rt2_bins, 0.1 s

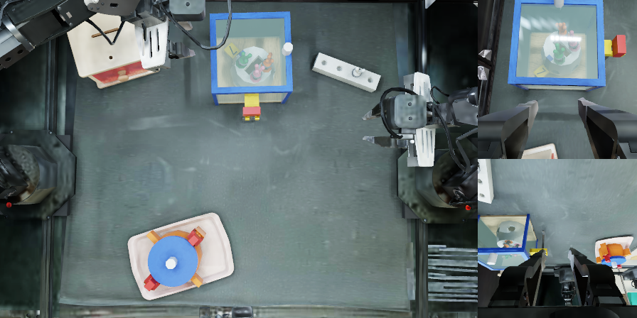R 91 -243 194, -2 62 -78, -100 -2 1, 29. L 246 88 213, 3 -52 -86, -100 -6 0, 42. Camera 0 -2 870, 5 0 -100, 1 -100 0

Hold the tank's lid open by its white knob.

0 128 128 128 128 128 128 133 128 128 128 128 128 128 79
